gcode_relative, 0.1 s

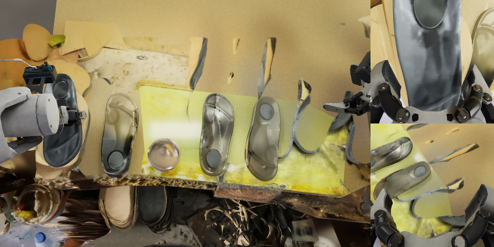R 519 -382 203, 53 63 -57, 77 -64 0, 121. L 487 296 92, 40 5 -91, 13 -99 0, 113. Camera 144 29 868, 39 -6 -92, -2 -100 6

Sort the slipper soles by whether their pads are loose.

T1 G91 G1 X0.0 Y0.0 Z0.0 A0.0 B0.0 C0.0 S122.0
T2 G91 G1 X-1.2 Y-0.2 Z8.4 A0.0 B0.2 C-0.1 S114.2
